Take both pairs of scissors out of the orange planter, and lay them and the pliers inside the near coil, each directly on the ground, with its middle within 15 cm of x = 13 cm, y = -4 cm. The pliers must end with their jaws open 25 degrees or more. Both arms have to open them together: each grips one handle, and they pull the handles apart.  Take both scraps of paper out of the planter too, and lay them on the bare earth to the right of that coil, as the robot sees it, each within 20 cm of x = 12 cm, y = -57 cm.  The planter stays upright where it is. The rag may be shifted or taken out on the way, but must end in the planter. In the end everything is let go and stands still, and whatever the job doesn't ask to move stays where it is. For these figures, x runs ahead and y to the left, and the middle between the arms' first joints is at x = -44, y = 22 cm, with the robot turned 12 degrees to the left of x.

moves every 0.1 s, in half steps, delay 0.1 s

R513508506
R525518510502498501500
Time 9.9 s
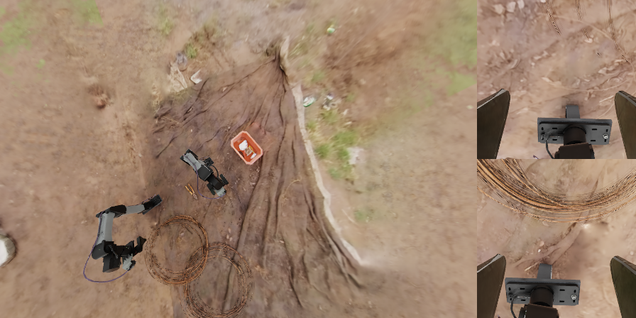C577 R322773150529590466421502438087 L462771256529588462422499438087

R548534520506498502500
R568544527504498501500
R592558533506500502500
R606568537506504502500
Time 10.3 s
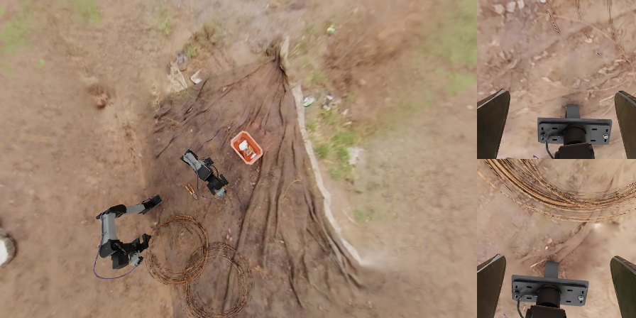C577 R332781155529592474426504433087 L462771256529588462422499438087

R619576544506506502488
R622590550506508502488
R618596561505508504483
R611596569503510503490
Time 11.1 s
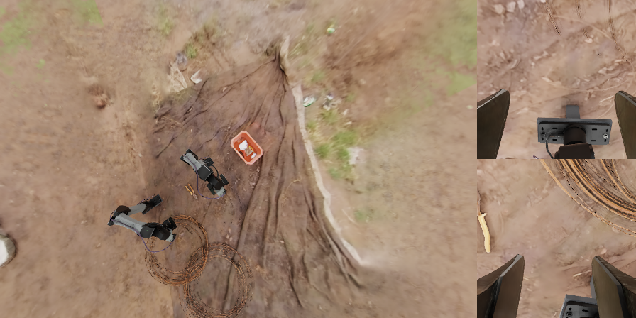C577 R363808182523596485431505427054 L462771256529588462422499438087

R556598612494510501484
R546600614496510499490
R529600621493508499484
R519598623493508497490
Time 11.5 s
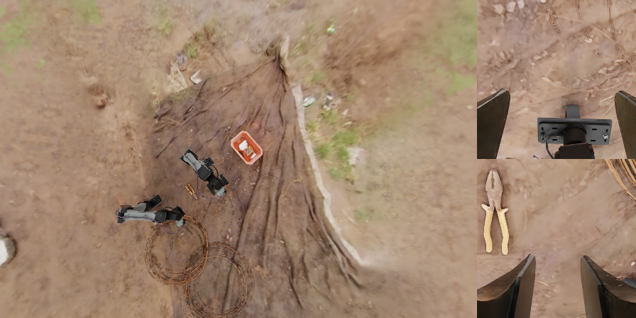C577 R370823203521597486434503425036 L463771256529588462422499438087

R507594622491508495492
R500592615491510495500
R499580597489510494500
R497570583489510494500
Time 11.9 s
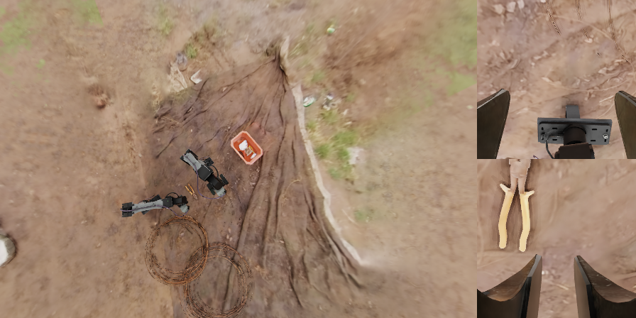C577 R370838225520597485437501422027 L463771256529588462422499438087

R499554558491512495500
R499542540491510495500
R500528516493510497500
R497518500493510499500
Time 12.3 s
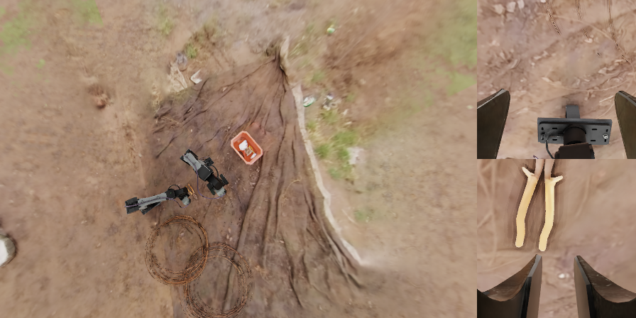C577 R370845237522596483437501422027 L463771256529588462422499438087

R495514491493508499500
R493514489492506501500
R492514488490506502500
R492512488492504504500
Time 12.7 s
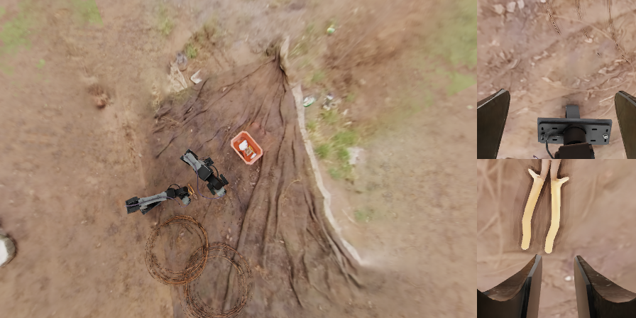C577 R370846238523596483435502424027 L463771256529588462422499438087

R490510490492504504500
R492508494495502503500
R493504497
R494502498
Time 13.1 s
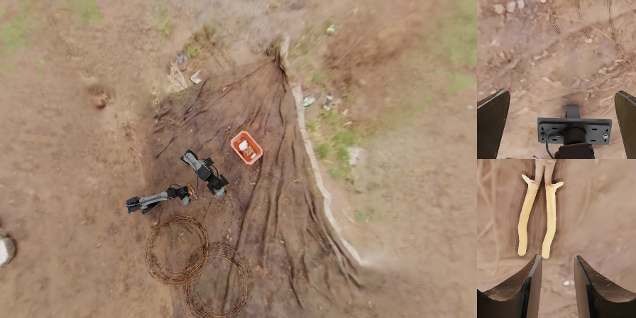C577 R370847237523595480434500425027 L463771256529588462422499438087

R496502499
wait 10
R499514502498498499500
R500528503497498495500
R505556507492496488500
R518574512489496478500
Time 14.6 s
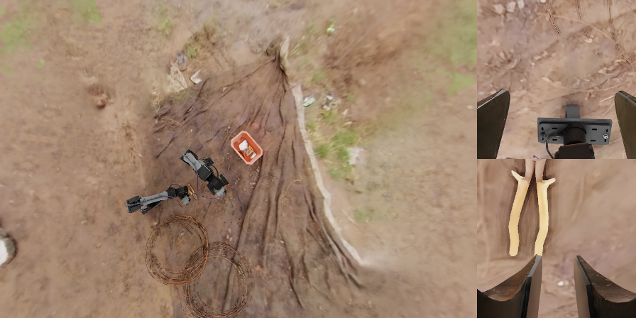C577 R367851236520595478435496424027 L463771256529588462422499438087

R531584515490498474500
R543582517493500471500
R550564512497502472500
R548548510502502476500
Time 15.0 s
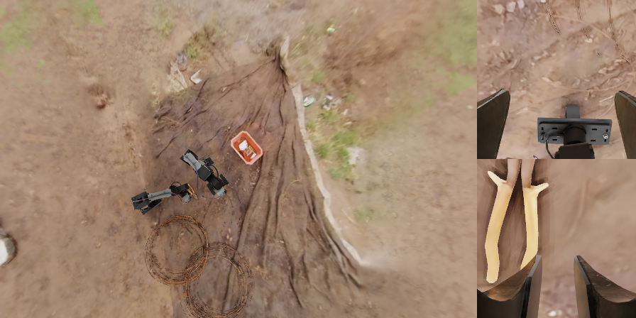C577 R365865237523593471437492423027 L463771256529588462422499438087

R545520508503502477500
R539504509505502481500
R533496506504502483500
R529494505503502487500
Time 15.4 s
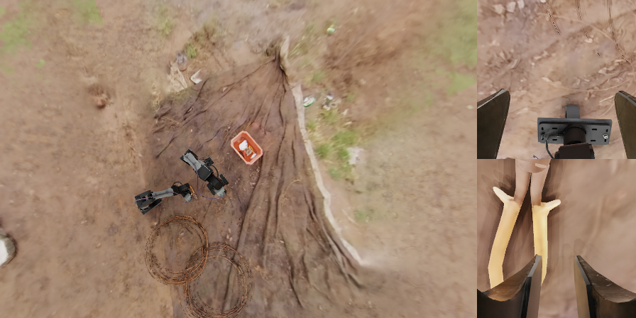C577 R367870238527592471437495423027 L463771256529588462422499438087

R525494504502502488500
R523494503502502488500
R520496504502502491500
R514496501502502494500
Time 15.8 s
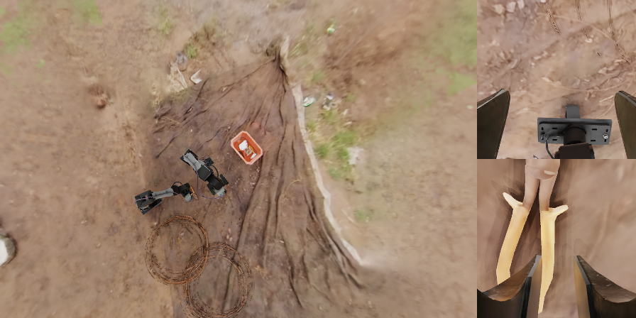C577 R369870238530591472437497423027 L463771256529588462422499438087

R507498501
R506498499
hold
hold
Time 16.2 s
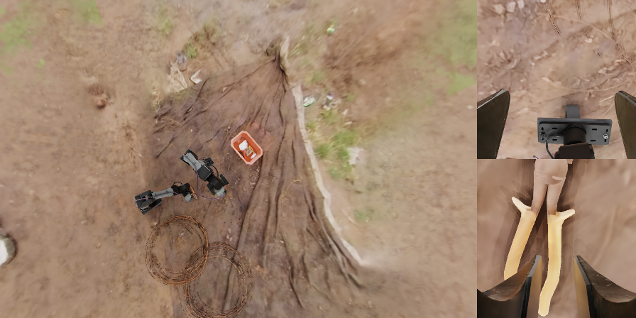C577 R370870239532591472436499423027 L463771256529588462422499438087

hold
R502504504506500502500
R502510510515498504500
R505516509518498507500
R505520507521500509500
R502524504517500508500
R504522508512498504500
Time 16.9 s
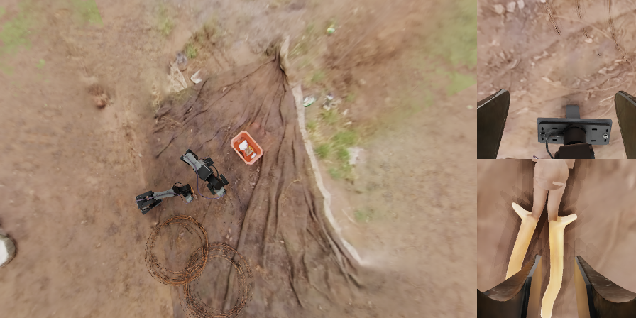C577 R371872238530592476434502425027 L463771256529588462422499438087

R504518511509496502500
R503518513507494503500
R500516510507494503500
R498516509506494505500
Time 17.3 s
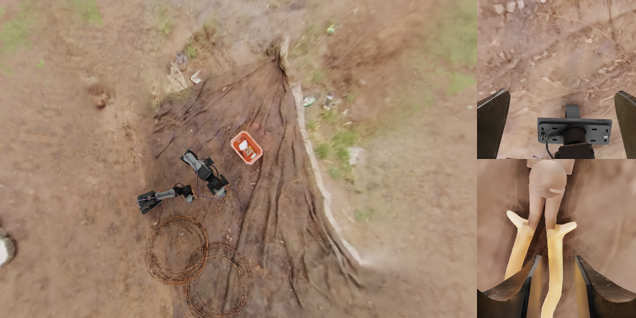C577 R371875238530593476434502425027 L463771256529588462422499438087

R498512509506494505500
R498510509506494505500
R498510509506494505500
R498510509506494505500
R498510509506494505500
R498510509507496503500
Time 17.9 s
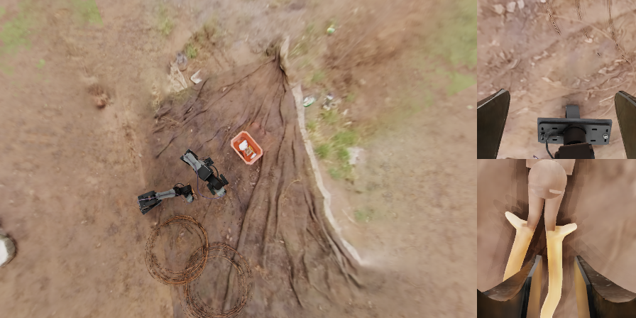C577 R371875238530593477435502424027 L463771256529588462422499438087

R498510509506498502500
R498508509506498502500
R499508507506498502473
R498510509506498502473
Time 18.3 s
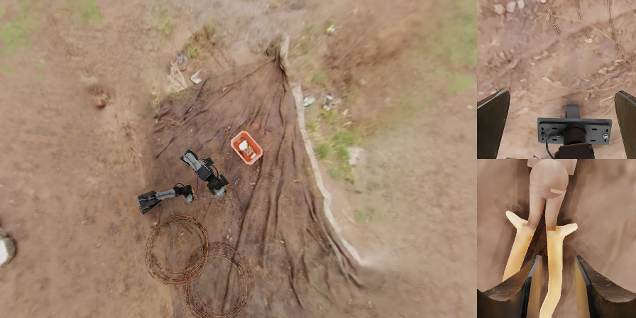C577 R371875238530593477436502423013 L463771256529588462422499438087

R499510507506500502487
R498508506506500502489
R498508506504500501489
R499508507504500501489
R499508504
R499510504
R499508504
R498508506
R498496506
R499482504
R498458506
R498434506
R501400506 L497510485497500500500
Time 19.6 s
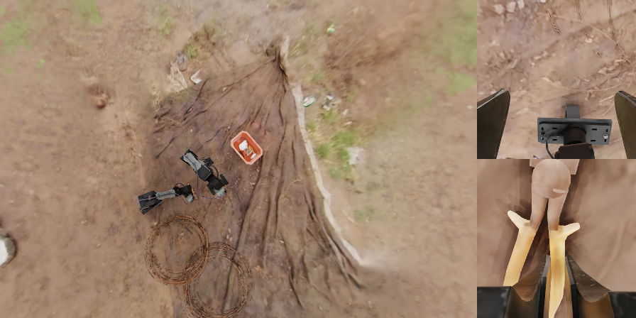C577 R371875238529593478436502423011 L463771256529588462422499438087

R503368505 L497518469494498501500
R520340498502500494490 L492536437489496501500
R530328491503500490490 L489542414480492499500
R534344455502496491490 L489554383471488497500
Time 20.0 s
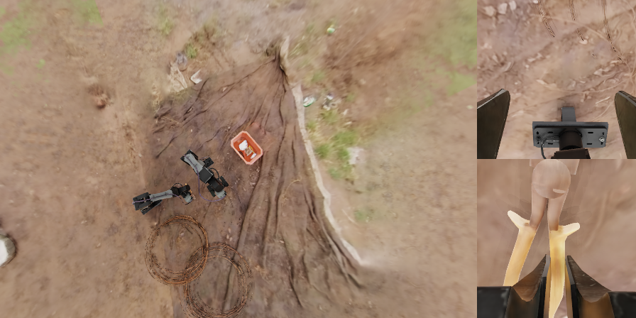C577 R369863239525595480436501423011 L461777251525589462421496439087

R527364422499492494490 L492556363464482494500
R522398387497486500490 L492554342457480493495
R525418374497480500490 L492554332452476492495
R534424376498472499490 L482560328448474497489
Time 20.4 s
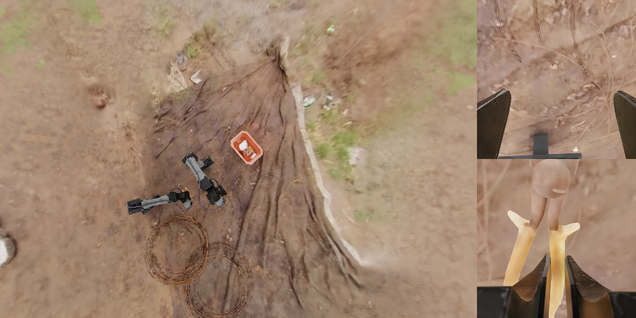C577 R374851226525595481436502424011 L456791233523586455423488438084

R541422382499468494490 L470570330448474504492
R549420385500466490490 L448574342446476510487
R552424385500466490490 L430570351442476515492
R545434390501466493490 L406560368438478519486
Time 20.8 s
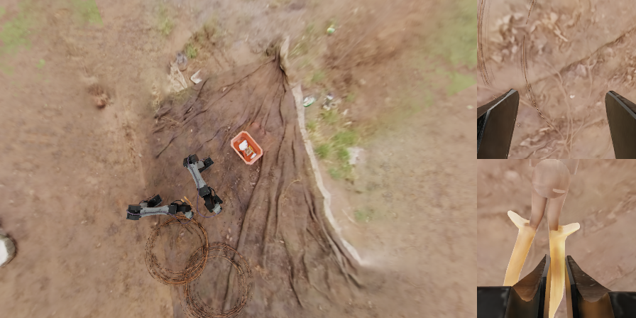C577 R378846205524596484441501419011 L446809212523579443428475436070

R540444396499468494490 L393554375436478523491
R531454414500470497490 L376546395433478528487
R527454429501472498490 L367538410433480536492
R524454448500476497490 L359520445431480547487
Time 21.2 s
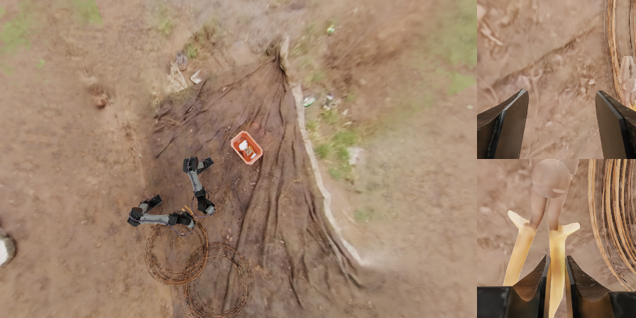C577 R383843185525596487450501413011 L422828200516568428436451440051

R523452459501480496490 L356504469429482556492
R516454480501484493490 L358482501430484564492
R513456493501488493490 L360466518432486568500
R511458499501492493490 L377450522437488565500
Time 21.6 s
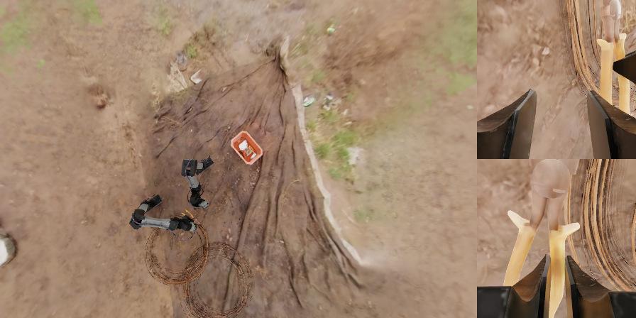C577 R384842180525596489455501411011 L397839206502555416454426451040

R514458501501494493490 L394440517440488562500
R514458501499494492490 L424434505447488553500
R516458500499496492490 L444434499454488545500
R514462498499496492490 L473432486462486531500
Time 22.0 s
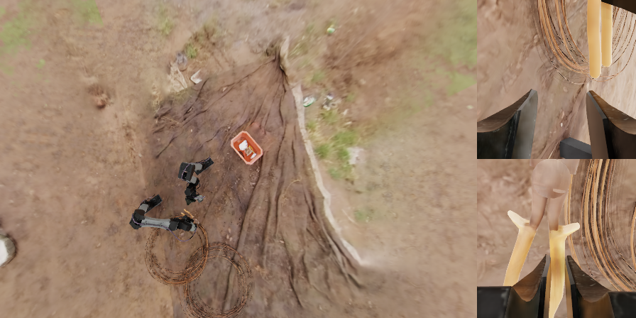C577 R384842180524597490457502410011 L382840212492542410470413462040

R511466499499498492490 L491438482470488522500
R506474499498498493490 L501450483477490515500
R503478500 L503464490484492510500
R503480500 L503476493489494507500
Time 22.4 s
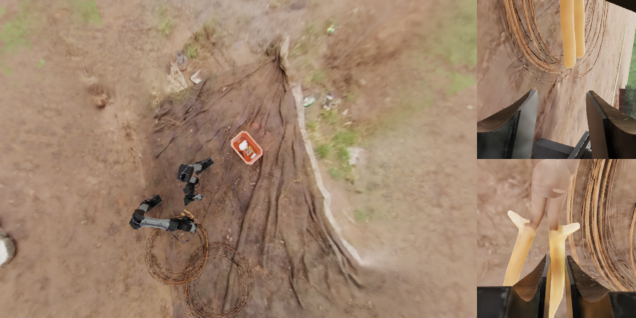C577 R386840180526596491458502409011 L379835211492531405479407471040

R503482500 L502482494492494507500
R503488500 L501486496493496505500
L498492499
R500506500 L499496502
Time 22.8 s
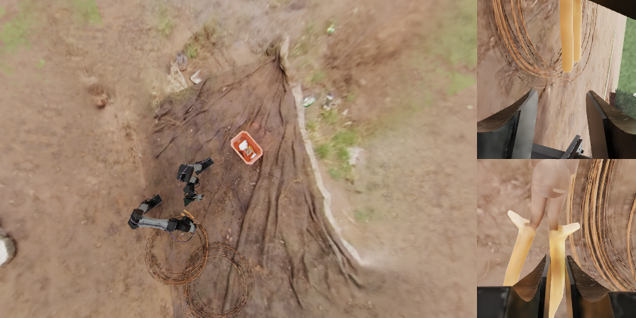C577 R386837180528595490458503409011 L380833210494528404482405474040

R500506500
R500506500
R500506500
R500506500
R500506500
R500506500
R500506500
R500506500
R500506500
R498506499
R498506499
R500506500
R500506500
R500506500
R500506500
R500506500
R500504500 L494506485502504501500
R500504500 L487510472503506505500
R500504500 L484514446504508508500
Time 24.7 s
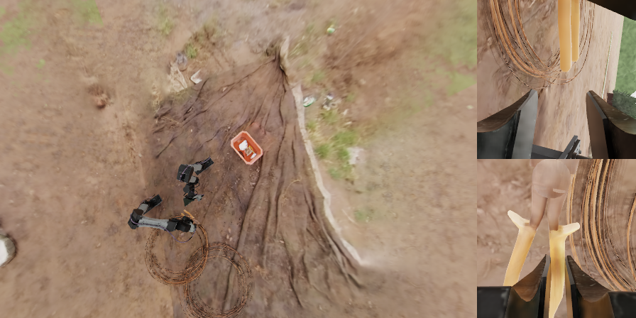C577 R386837180528595490458503409011 L380833210494527404483405474040

R500504500 L482514427501508511500
R500504500 L487514423501506511500
R500504500 L494518431502504510500
R500504500 L497514443502502507500
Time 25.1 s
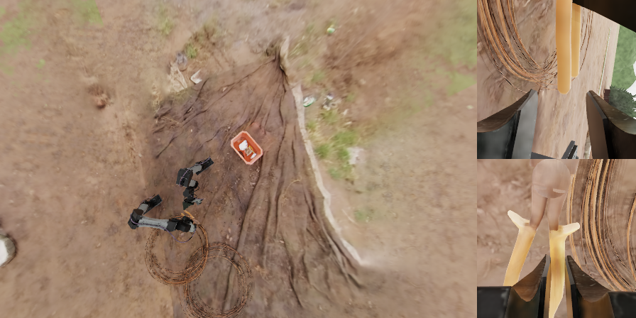C577 R386837180528595490458503409011 L377835201490527404485404475040

R500504500 L497512449
R499504502 L500508464
R499504502 L503506477
L505504484
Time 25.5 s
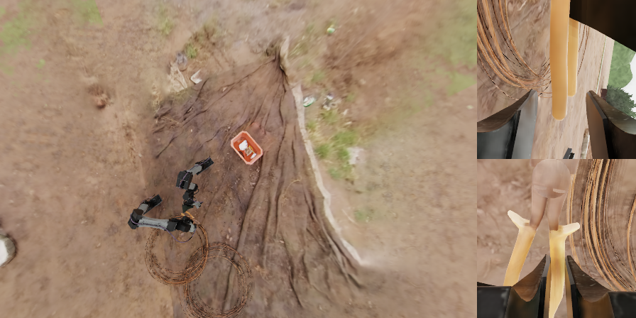C577 R386837180528595490458503409011 L376836195489527404486404475040

L507504485
L507504485
L507500485
L505500484500500503460
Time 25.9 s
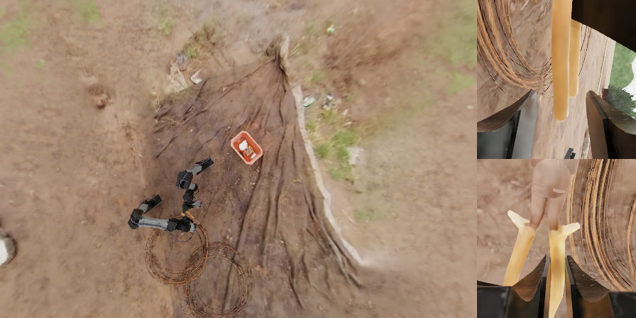C577 R386837180528595490458503409011 L376836195489527404486404474040

L503502487500500503460
L501504493502500501479
L501502496500500500489
L500500497500500500489
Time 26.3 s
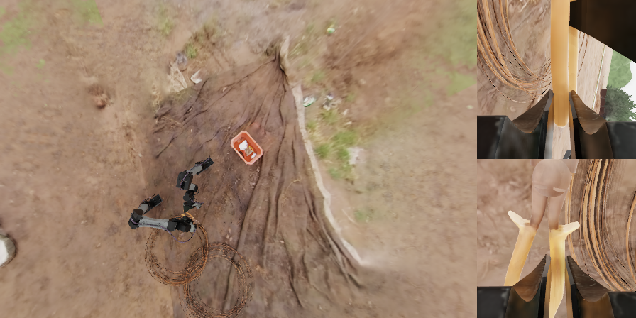C577 R386837180528595489458502409011 L376836194489528405487404474012

L501500498500500500489
R500498497503496500490 L505500504500506500490
R498498496503490500490 L511500509500512500490
R498498493503484500490 L516500515499522502490
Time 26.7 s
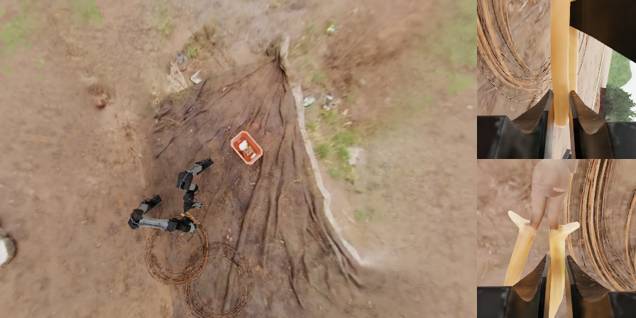C577 R386837179528595489458502409011 L376836194487528405488404474012

R497498495503476500490 L520500524498528499490
R495498493504470501490 L523500532497532497490
R494498495504466501490 L525502536495536496490
R493500497506464502490 L524502537495536496490
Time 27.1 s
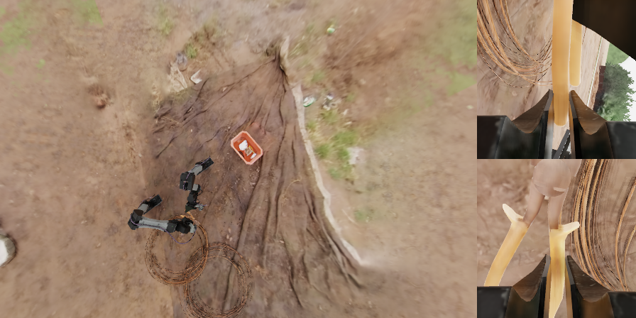C577 R386837177530595490465501406011 L379836195473528408487404475012

R494498498506464502490 L525500536494536495490
R493498499507466503490 L520502532494530495490
R494498501507470503490 L517500529494528495490
R495498503507476503490 L511500522494518495490
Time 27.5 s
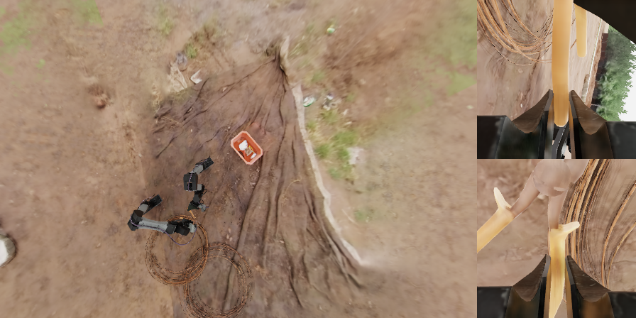C577 R386838175532595495478502402011 L384836198458527413485404478012

R493494505507484503490 L503498515494512495490
R492494504505490504490 L498496509494506495490
R493492505505492504490 L498496506494504495490
R493492505505494504490 L498496506493504492490
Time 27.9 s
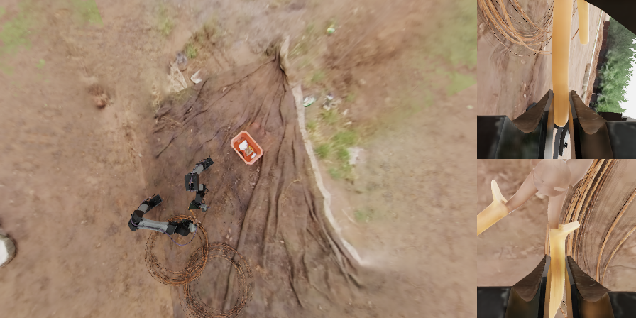C577 R386838175532595497484503401011 L385837200454526415485404478012

R493492505505494504490 L499496504493504492490
R496492505506498502490 L499496504493502492490
R498494506 L499496504495502493490
R498496506 L499498504495502493490
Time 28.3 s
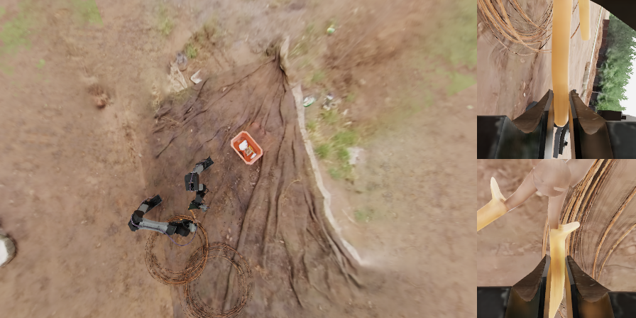C577 R386838175531595498487503401011 L385836200453526415484403479012

R499498507 L499498504497500495490
R499498507 L499498504
R499498507 L499498504
R501498506
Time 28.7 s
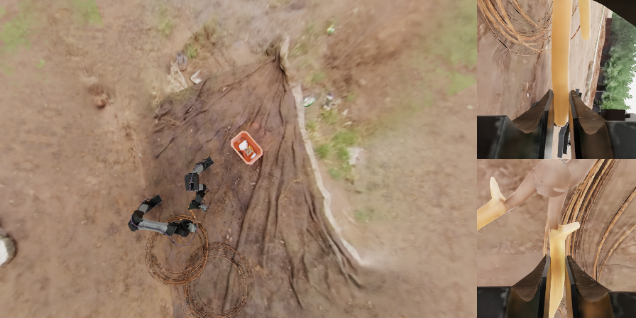C577 R385838175531595499487504401011 L385837200453526415482404481012

R500498503
hold
hold
L503498497
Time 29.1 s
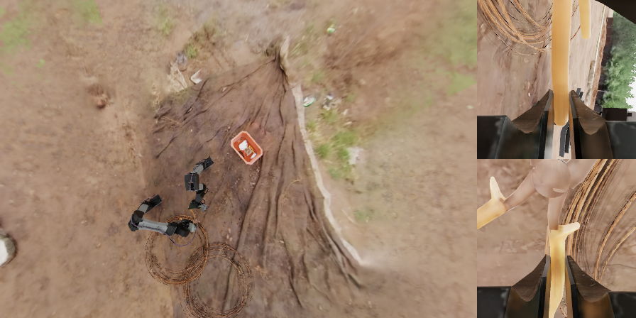C577 R385837175531595501487505401011 L385837201453526415481404481012

L503498497
L503498497
hold
hold
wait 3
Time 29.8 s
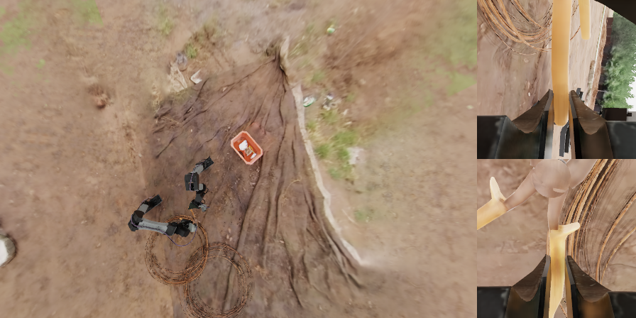C577 R385837176531595501486505401011 L385837201453526416481404481012

hold
L501498498500500500531
L501498498500500500531
L500498497502500501525
R507498495 L497500500
R508498493495498496490 L505498517
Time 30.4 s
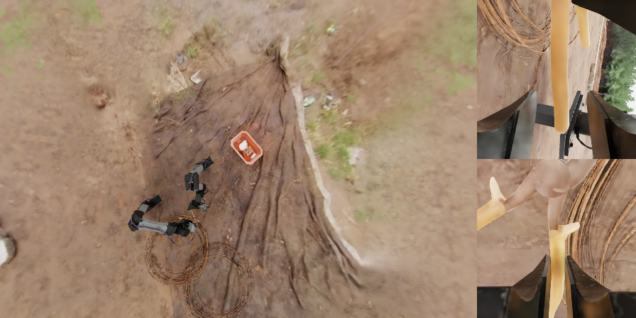C577 R384838176529596502486507401011 L385836200455526415481404481042

R508498493495498496490 L512492530
R506498492495498496490 L533486555502500501500
R506498492 L552484573502500501500
R498502478495500496490 L590494547504490495500
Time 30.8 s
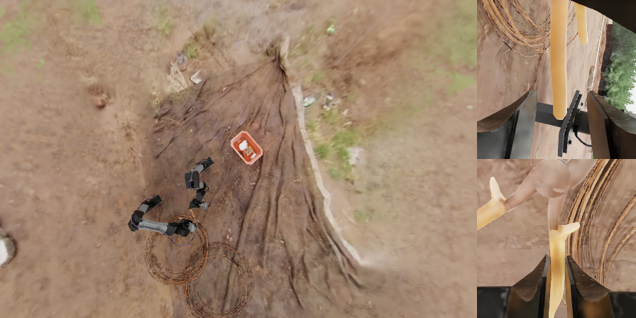C577 R384838176529596502486507401011 L391834206458526413482404480042

R490502464494502498490 L617506515508480491500
R472508436494504498490 L639522484513472487500
R453512411494506498490 L648530470517468485500
R429518384496508499490 L657522465518464484500
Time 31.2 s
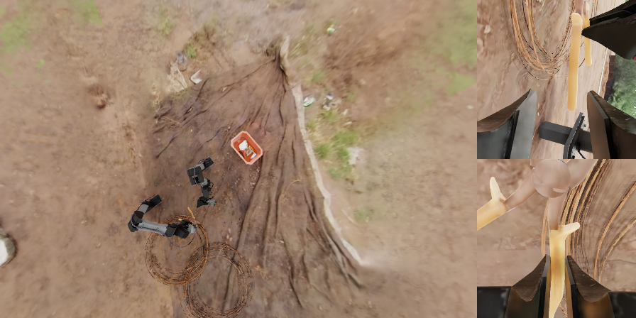C577 R383838172530595500484506402011 L410834206473530408481405475042

R414524371496508499490 L664518468519460482500
R396526370497506500490 L671514486525458484500
R388528374496504499490 L673504496525458484500
R380530385497502500490 L674488514526458487500
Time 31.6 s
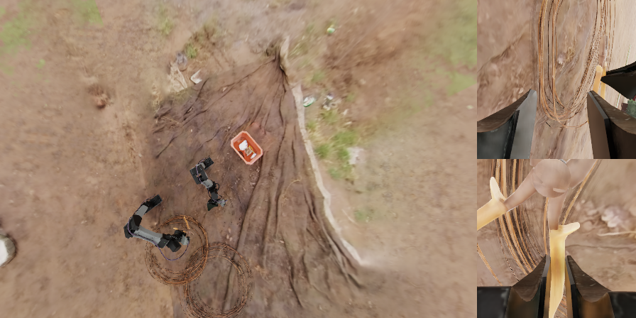C577 R369840149530595495473503404011 L438834200497538407479409464042

R372532394498502499490 L669480526526460487500
R365534406498502499490 L665478543529460490500
R360536415498502499490 L662476551530462491500
R360548428498500499490 L657478567532462495500
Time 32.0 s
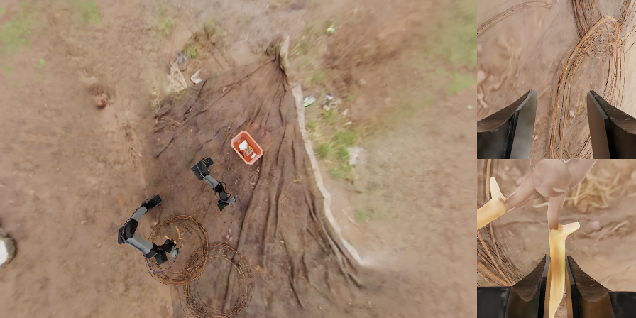C577 R348842129530595490464501407011 L466828203522545414482415451042

R365558438500500497490 L653480577532462495500
R404594463 L645484594532462498500
R439630484504492498490 L639484602534464499500
R477644507507488498490 L632488614533464501500
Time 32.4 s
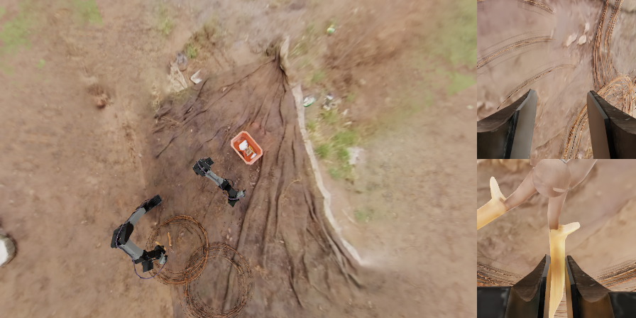C577 R326848116529594484457498410011 L493822214543554427491423437042

R501638518507488498490 L627490620534466502500
R509604515502490494490 L617504633535466505500
R508578506499492494490 L609516639537466509500
R508562506499494494490 L598532649536466513500
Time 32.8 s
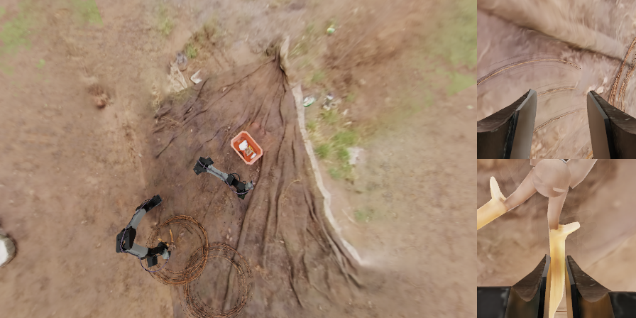C577 R324866117528595488460500409011 L515814233559559445501431427042

R506560512501494496490 L588544656537466517500
R504550521504494498490 L574548663536466519500
R500540526507494498490 L566544664535468520500
R499532530507494498490 L553546664532470521495
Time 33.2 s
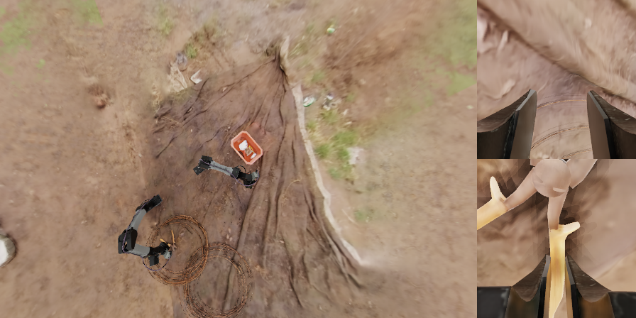C577 R325871114530594485460498408011 L531813258567567467518443420042

R499528530507494498490 L543548663531472522495
R499530530508496499517 L528554656528474523495
R498528532508496499517 L519556652527474524500
R497526529508496499515 L509556641525476523500
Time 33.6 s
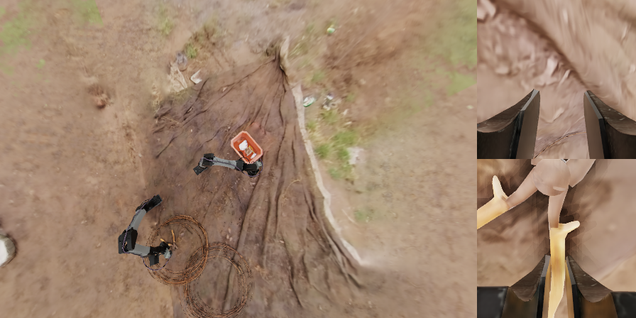C577 R325872114531594484460498408019 L539814283567573488535455418036

R492526529510496503500 L504556635522478523500
R491520524509498505500 L495556627521480522500
R492516517506500505500 L492556622518482522500
R493510515506500505500 L489554612516484521500
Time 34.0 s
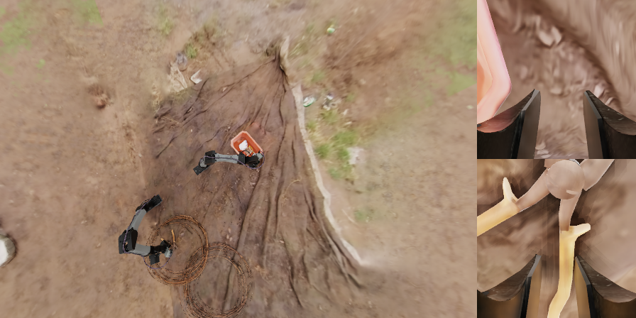C577 R326874116532594486462499407027 L540818305563578505548466419035

R494508513505500504500 L490552605515484523500
R493508512505500504500 L489550596514486521500
R493508512 L490550589512486520500
R494508511 L486550581511488519500
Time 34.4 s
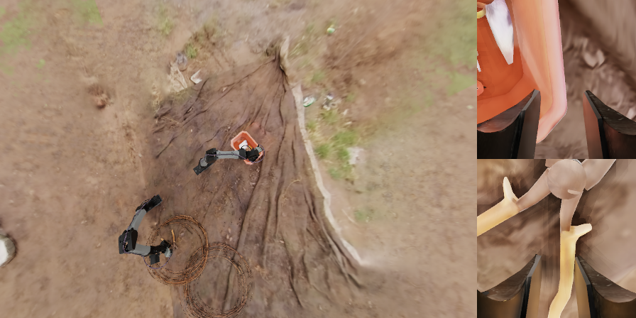C577 R325874116532594486462499407027 L539821322557580517557476422035

R494506511 L488550575509488518500
R495506509 L489546565509490518500
R495506509 L492544561507492516500
R495506509 L493542551506492515500
